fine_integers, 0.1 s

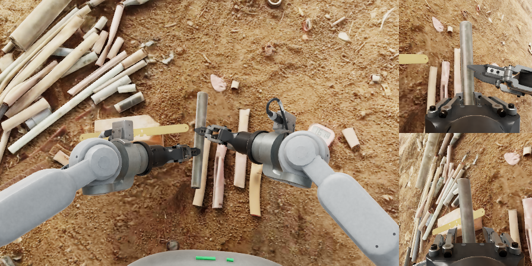R 477 61 198, 32 67 -68, 0 -71 -70, 47. L 432 75 193, 35 -60 -72, -1 -77 64, 17. Camera 125 35 1239, 32 3 -95, 11 -99 0
47691,6071,19815,-23381,1576,-3772,4698,43163,7523,19327,24110,1460,4455,1682

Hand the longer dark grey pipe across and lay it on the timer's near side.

47860,6918,19258,-23346,1514,-3723,296,43165,7534,19317,24125,1452,4457,0
